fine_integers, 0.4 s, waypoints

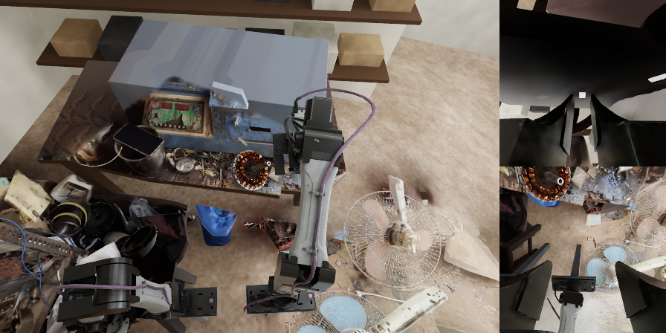R 278 -193 315, 47 2 -88, 2 -100 -1, 87. L 58 337 -58, 29 1 -96, -6 100 -1, 22. Camera -112 -42 984, 51 -3 -86, -5 -100 1
27770,-19281,31479,-30336,-295,-7626,8691,5814,33654,-5804,-839,28466,47,2179

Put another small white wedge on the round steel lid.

27759,-19286,31490,-30337,-294,-7629,8699,5773,33721,-6154,-845,28465,-131,2100
